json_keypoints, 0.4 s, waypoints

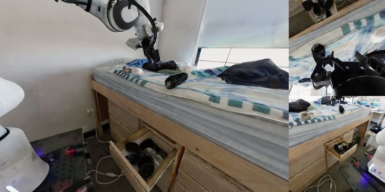R 639 58 63, 47 10 -88, 13 98 18, 86. Camera 253 -428 120, 52 76 -39, 84 -54 6
{"arm": {"points": [582.6, 45.9, 168.4, 632.6, 5.9, 53.9, 646.3, 109.2, 72.8]}}

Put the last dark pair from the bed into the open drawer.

{"arm": {"points": [581.4, -72.6, 171.7, 627.1, -122.8, 59.5, 652.3, -21.2, 74.1]}}
